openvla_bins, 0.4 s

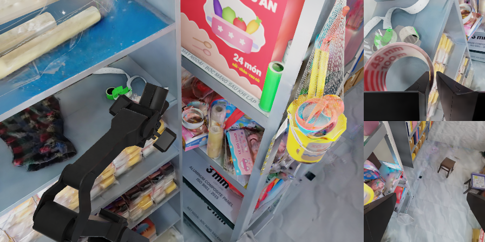R 530 88 676, 36 -9 93, 87 39 -30, 86. L -111 3 1005, -11 -6 99, 78 61 12, 7. Camera 1209, 0 -62 -79

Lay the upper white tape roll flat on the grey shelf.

128 128 128 128 128 128 255 72 129 126 130 103 75 0
